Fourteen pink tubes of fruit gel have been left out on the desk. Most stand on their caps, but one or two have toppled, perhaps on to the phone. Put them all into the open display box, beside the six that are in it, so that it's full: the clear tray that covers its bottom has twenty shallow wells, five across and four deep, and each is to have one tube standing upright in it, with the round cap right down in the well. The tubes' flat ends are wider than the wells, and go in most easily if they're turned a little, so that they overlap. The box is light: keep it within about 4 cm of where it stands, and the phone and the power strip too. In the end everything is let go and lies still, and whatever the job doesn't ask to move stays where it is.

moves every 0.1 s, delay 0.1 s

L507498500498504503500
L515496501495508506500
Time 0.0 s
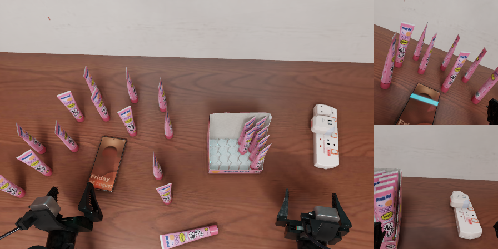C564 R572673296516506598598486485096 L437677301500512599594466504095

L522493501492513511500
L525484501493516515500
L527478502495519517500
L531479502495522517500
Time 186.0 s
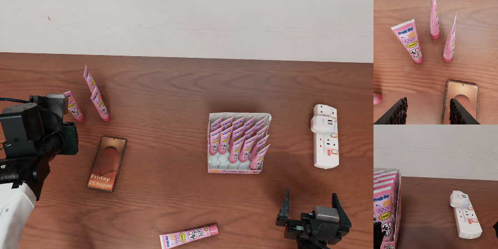C564 R572673296516507598598486485096 L427672337497570572600504500034

L466496501502491500500
L462495501502491500500
L452494502503488501500
L465490503503491501500
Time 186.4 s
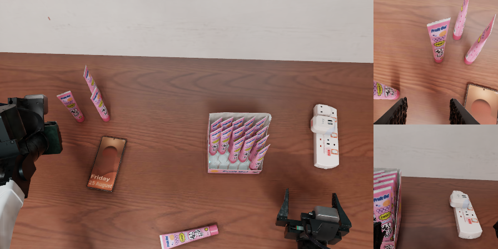C564 R572673296516507598598486485096 L416674337490570571599504511034

L465486505504491501500
L460483506505490502500
L454483506506489502500
L465484505505491502500
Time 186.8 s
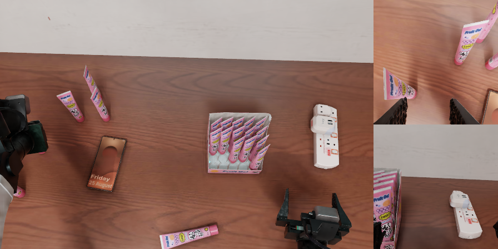C564 R572673296516507598598486485096 L405675337483570569598504520034

L474490506503494501500
L479494507502495501500
L478496506501495500500
L480495505501495500500
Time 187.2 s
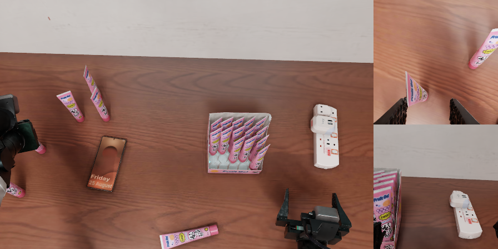C564 R572673296516507598598486485096 L399678338480571567597503525034

L483490505503496501500
L486490505503497501500
L487490505503497501500
L487492505502497501500
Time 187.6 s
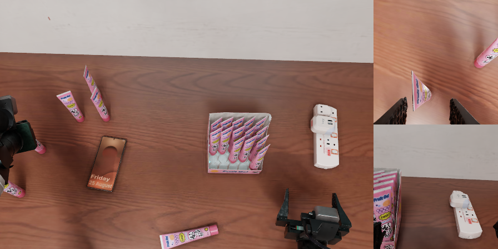C564 R572673296516507598598486485096 L397681338480573565596503527034

L487492506502497501500
L487492506502497501500
L487490506503497501500
L487487505504497502500
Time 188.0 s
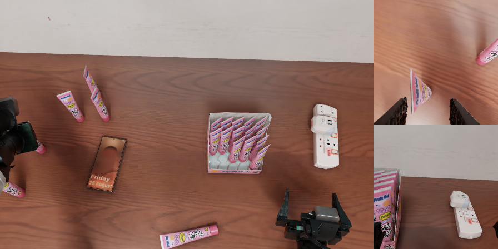C564 R572673296516507598598486485096 L396684338480575563596502527034

L488484505504497502500
L489484505504497502500
L489485504504497502500
L489485504504497502500
L489485504504497502500
L489485504504497502500
L489485504504497502500
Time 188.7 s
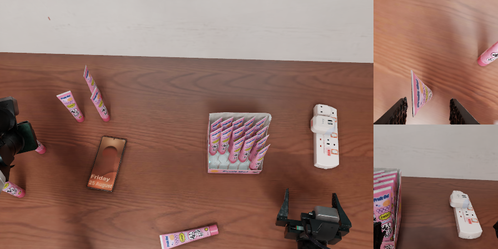C564 R572673296516507598598486485096 L396684339480574564596503527034

L491486504503498501500
L492487503503498501500
L492488503503498501500
L493490502502498501500
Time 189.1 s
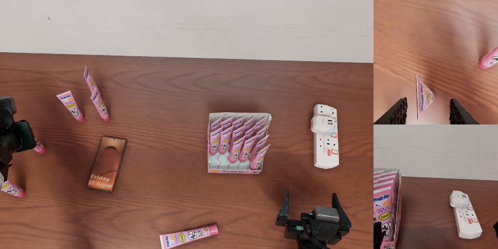C564 R572673296516507598598486485096 L395683339479574565596503528034

L493490502
L494490502502498501500
L493490502502498501500
L493490502502498501500
L493490502
L493490502502498501500
L494490502
L495492502
L497496501
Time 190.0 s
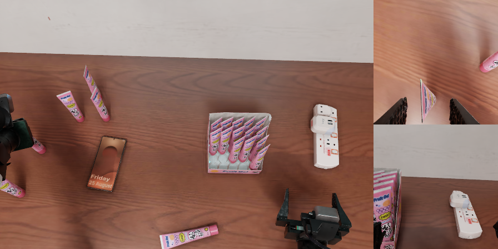C564 R572673296516507598598486485096 L394681340478572565596503528034

L497497500
L497498500
L498498500
L498498499
L498498500
L498498500
L498498500
L498498500
L498498499
L498498499
L498498499
L498499499
L495504500
L493511501498498499500
L492517502497498499500
L493519502497499498500
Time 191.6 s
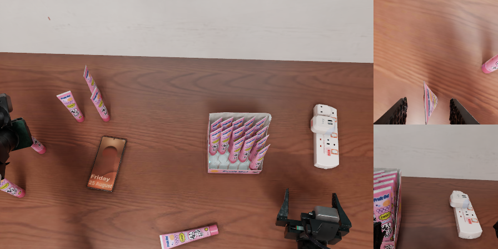C564 R572673296516507598598486485096 L393683340478573564596503529034

L495515502498499499500
L496511501498499499500
L498506501
L499503501
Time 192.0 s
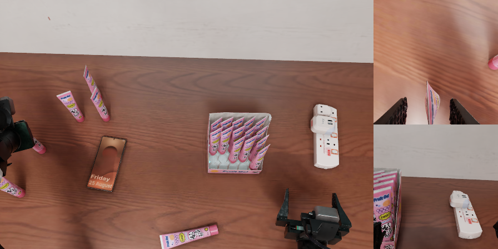C564 R572673296516507598598486485096 L392688340479576561595502530034

hold
hold
L499499501500500500466
L499499501500500500466
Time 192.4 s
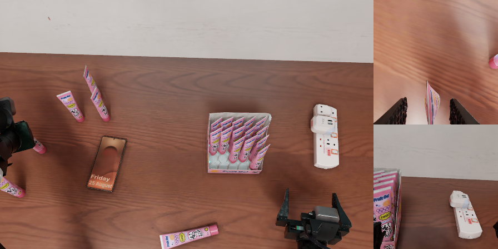C564 R572673296516507598598486485096 L392688340479576561595502530023

L499500501500500500489
L499500500500500500495
L499500500500500500495
L499500500500500500495
L500491500
L500482500
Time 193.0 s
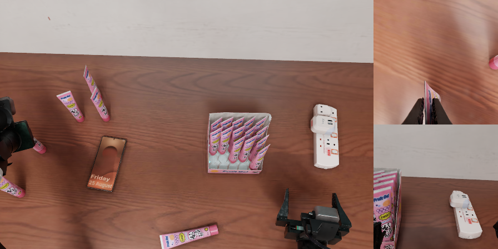C564 R572673296516507598598486485096 L391688340479576561595502530006

L506468500
L511457500
L514456499503500502495
L514455501505499503495
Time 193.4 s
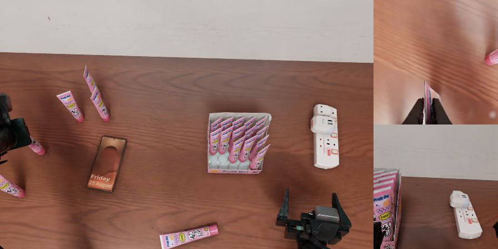C564 R572673296516507598598486485096 L392683339481579558595501530006

L511467501505500503495
L507479500504500503495
L505487499502500502495
L505488499
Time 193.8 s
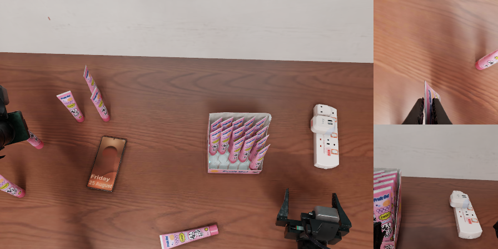C564 R572673296516507598598486485096 L394676340480577560595501530006

L505488499
L505487499502500502495
L505487499502500502495
L504488500503500502495
L503489500502500502495
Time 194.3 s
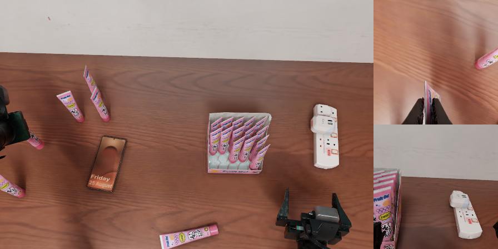C564 R572673296516507598598486485096 L395676340480578560595501531006

L504490500
L504490500
L504490500
L503490500
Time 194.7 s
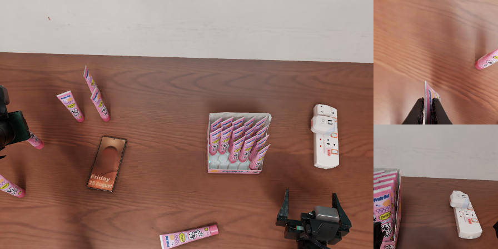C564 R572673296516507598598486485096 L395675340480578560595501531006

L503490500
L502491500
L502493500
L502494500
L502494500
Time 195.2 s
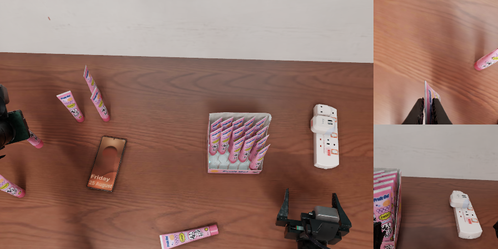C564 R572673296516507598598486485096 L395674340479577560595502531006

L501496500
L501498500
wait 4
L510498498501503500495
L519498497501506500495
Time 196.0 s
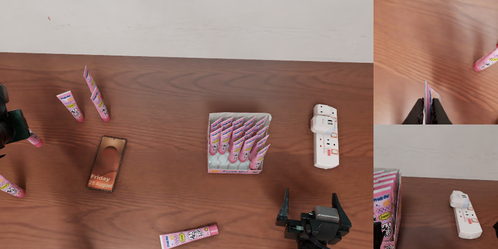C564 R572673296516507598598486485096 L396673340479576561595502530006

L532500494500510500495
L541507490499513499495
L543514489497514498495
L544515489496515498495
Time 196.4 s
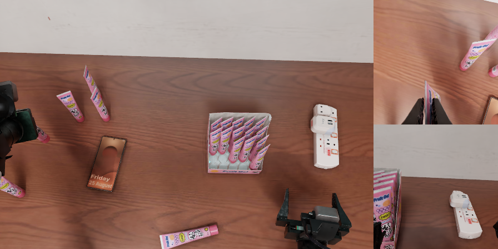C564 R572673296516507598598486485096 L405668339482573566597503523006

L546515489496516498495
L548515489497517499495
L534515491497513499495
L533515490497513499495
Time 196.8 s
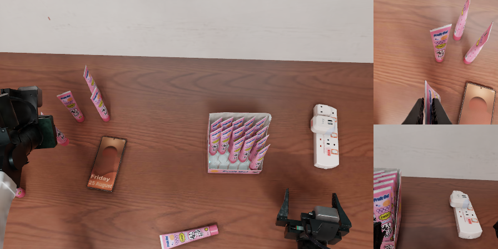C564 R572673296516507598598486485096 L419667336492573568600503508006

L537516489496514499495
L546515488496516499495
L534514491496513498495
L532515490496512499495
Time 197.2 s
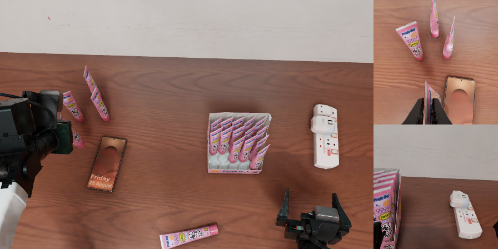C564 R572673296516507598598486485096 L430666334500572569600504496006

L536517489496513499495
L545516487496516499495
L532516489496512499495
L532516490496512500495
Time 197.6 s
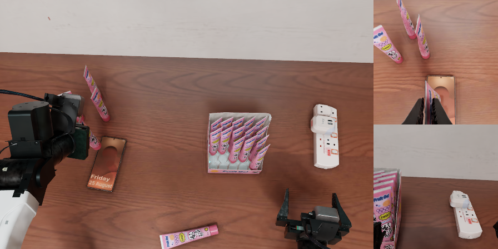C564 R572673296516507598598486485096 L442666332509572569599504483006

L536517489496513500495
L544516487496516500495
L529516489496511500495
L529516489496511501495
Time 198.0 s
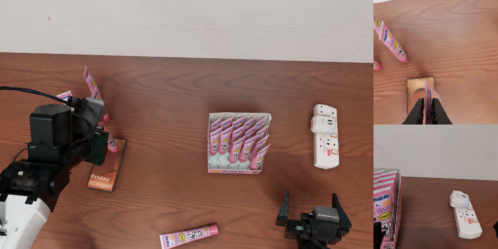C564 R572673296516507598598486485096 L454665330518571568596504471006

L534516489495513501495
L542516487496515501495
L528515491496511501495
L528514492497511501495
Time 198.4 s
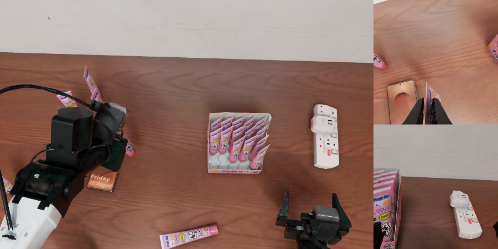C564 R572673296516507598598486485096 L465665327527571565591503459006

L533513493497512501495
L542512492497515502495
L529512496497511502495
L529509498498511502495
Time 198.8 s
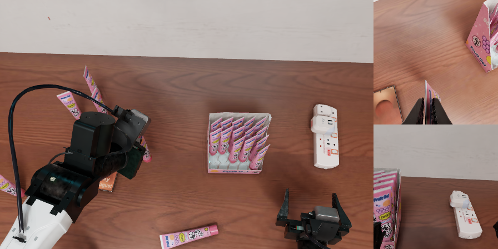C564 R572673296516507598598486485096 L476666324534572560585503448006

L534507498499512502495
L543506497499515501495
L530508499499511502495
L530508499499511502495
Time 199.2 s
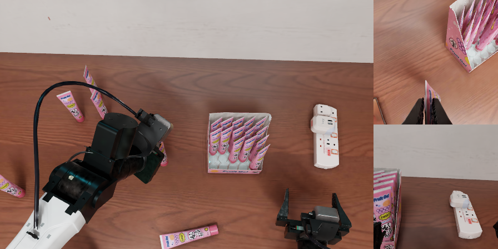C564 R572673296516507598598486485096 L487666321541572556578504438006

L536507499500513501495
L545506497500515501495
L532508499499511501495
L533507499499511501495
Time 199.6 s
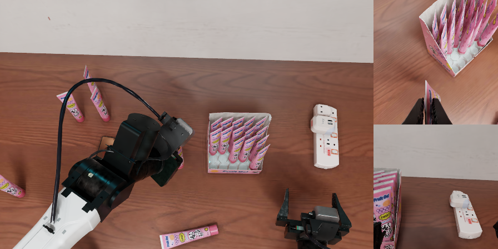C564 R572673296516507598598486485096 L498665319547572551570505429006

L537506500500513501495
L546506498500515501495
L534509498499512501495
L532507508499514501495
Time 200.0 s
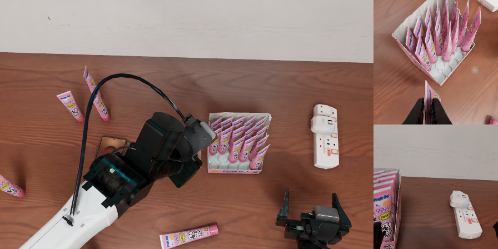C564 R572673296516507598598486485096 L509664317552572546562506422006

L534505517499517501495
L531507515499517501495
L522512519498515501495
L514513523498512501495
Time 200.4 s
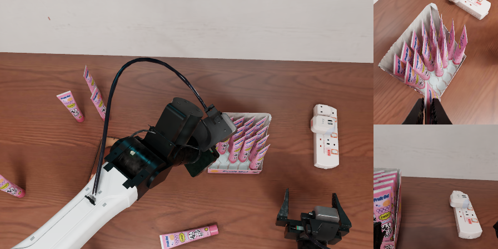C564 R572673296516507598598486485096 L519662322557571541552507415006

L512512526498511501495
L505515518497507501495
L505520512498506501495
L506524507498504501495
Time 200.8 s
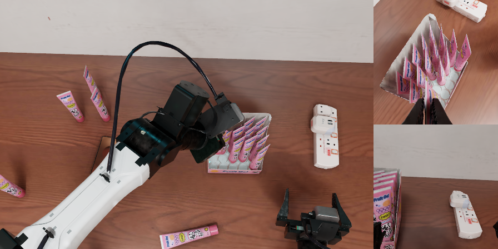C564 R572673296516507598598486485096 L523662328560571536545507411006

L506526508497503501495
L505527507497503501495
L505528505497503501495
L504528503497503501495
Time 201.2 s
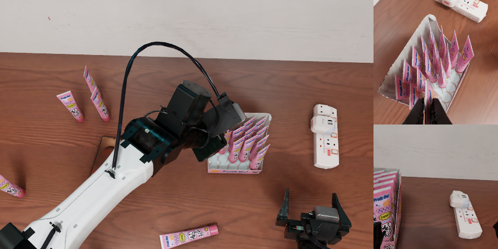C564 R572673296516507598598486485096 L524664329561571537545508411006

L503532500495503502495
L503537498494503502495
L503538498494503503495
L502536498494502503495
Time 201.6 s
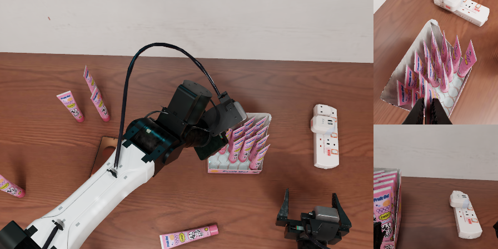C564 R572673296516507598598486485096 L525665330561569538545509411006

L501532498494502503495
L500530498495502502495
L500530498495502502495
L500529498494502503495
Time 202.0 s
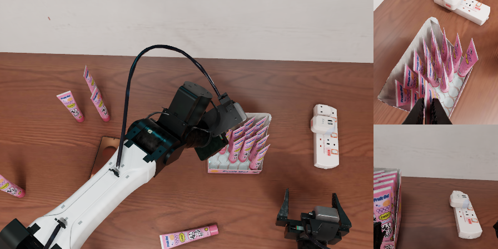C564 R572673296516507598598486485096 L525666331561569538545509411006

L500527498494502503495
L500526498495502502495
L500526498495502502495
L500527498494502502495
L500527498495502502495
L500526498495502502495
L500527498494502502495
L500527498494502503495
L500526498494502503495
L500526498495502502495
L500526498495502502495
L500526498495502502495
L500526498495502502495
L500526498495502502495
L500523498495502502495
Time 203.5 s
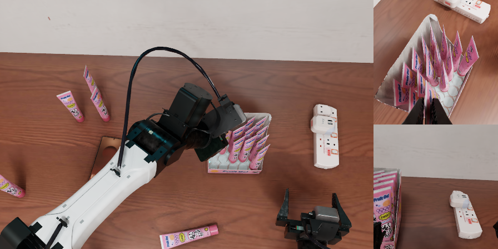C564 R572673296516507598598486485096 L525668330561570537544508411006

L500516498496502502495
L501506499
L500502499
hold
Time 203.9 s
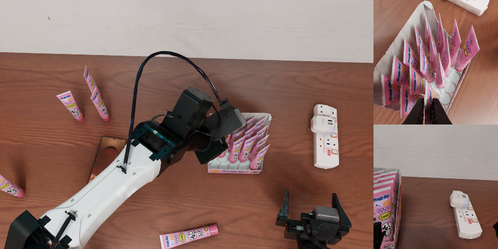C564 R572673296516507598598486485096 L526673330560572533543506410006

L501504500
L502507501
L503508501
L503509502
L503509502
L502510502
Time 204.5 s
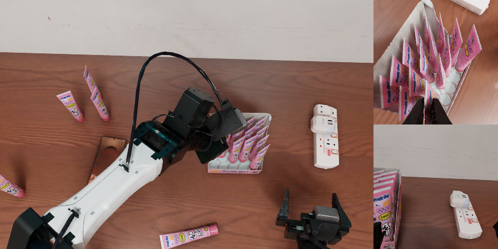C564 R572673296516507598598486485096 L526674330560572533543506410006

L502512501498501501495
L503512501
L503511501
L504509501
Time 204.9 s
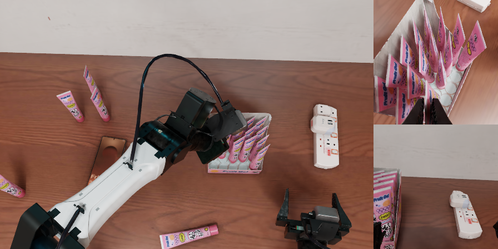C564 R572673296516507598598486485096 L527677331560573532543505410006

L504509501
L504510500499501501495
L503512500
L504512500
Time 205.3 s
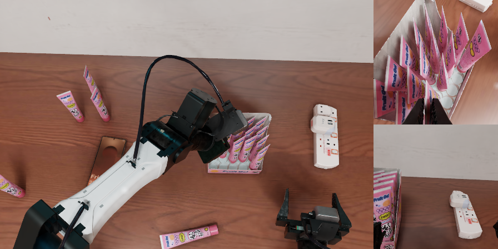C564 R572673296516507598598486485096 L527679332560573532543505410006

L504510500
L504510500499501501495
L504511500
L504512501
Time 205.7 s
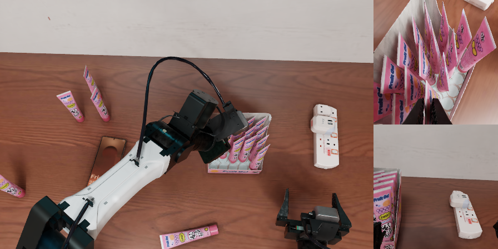C564 R572673296516507598598486485096 L528681332560574532543504410006

L504511501
L504510500499501501495
L503510500
L503511500498501502495
